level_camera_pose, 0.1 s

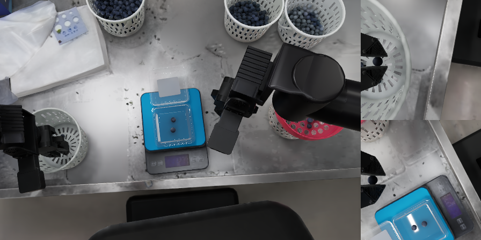R 116 727 178, 0 100 1, -92 0 39, 14. L -342 857 97, 4 100 -7, -97 2 -24, 15. Camera 919, 0 98 22, 100 0 0
R529682295500600501408500539014 L415714274504600493403502476015

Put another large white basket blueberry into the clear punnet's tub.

R513686294500600500417500556013 L413700276504600494403502476014
